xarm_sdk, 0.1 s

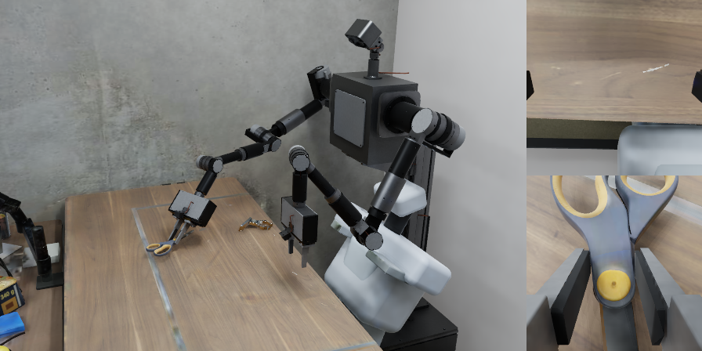R 776 89 37, 62 36 -70, 50 -87 0, 22. L 474 420 86, 1 0 -100, 3 -100 0, 82. Camera 1040 1675 840, -32 -88 -34, -94 34 0
right.set_servo_cartesian([776.0, 89.0, 37.3, -179.8, -45.6, 30.0])
right.set_gripper_position(232)
left.set_servo_cartesian([473.7, 420.3, 86.1, -180.0, -0.6, 1.7])
left.set_gripper_position(850)

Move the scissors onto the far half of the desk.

right.set_servo_cartesian([778.1, 91.9, 24.1, -179.9, -45.6, 30.0])
right.set_gripper_position(0)
left.set_servo_cartesian([473.7, 420.3, 86.1, -180.0, -0.7, 1.7])
